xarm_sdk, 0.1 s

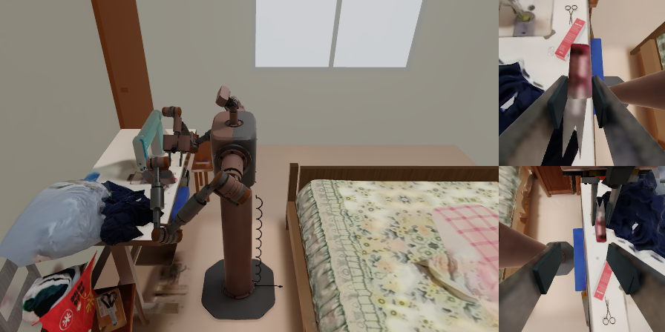R 334 -77 952, 4 57 -82, 100 -5 1, 51. L 379 15 877, -1 -57 -82, -100 0 1, 25. Camera -89 1465 1930, 1 -84 -54, -100 -1 0
right.set_servo_cartesian([334.2, -77.1, 951.6, 179.3, -34.9, 87.3])
right.set_gripper_position(560)
left.set_servo_cartesian([379.2, 15.4, 876.5, 179.5, -34.5, -89.8])
left.set_gripper_position(274)

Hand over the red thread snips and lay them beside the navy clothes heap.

right.set_servo_cartesian([335.5, -76.3, 949.5, 179.3, -34.8, 86.9])
right.set_gripper_position(564)
left.set_servo_cartesian([386.5, 46.0, 860.6, 179.2, -34.3, -91.5])
left.set_gripper_position(0)
